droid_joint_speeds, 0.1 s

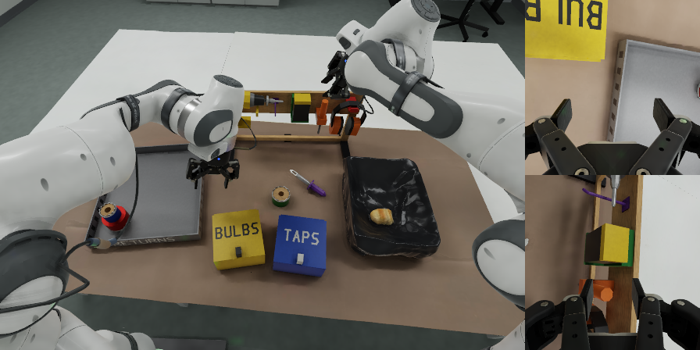R joints -3 21 25 -78 5 129 -84, 731 -114 351, 40 39 -83, 87 12 47, 42. L joints -27 3 -3 -111 6 96 133, 448 217 179, -24 23 -94, -29 91 30, 88. Camera 17 7 866, 58 7 -81, 10 -100 -1

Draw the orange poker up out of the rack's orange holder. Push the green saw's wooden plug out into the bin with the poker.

[-0.19, -0.12, 0.01, -0.49, 0.79, 0.50, 0.58, 0.52, 0.20, 0.30, 0.04, 0.00, -1.17, 0.32, -0.25, 0.00]
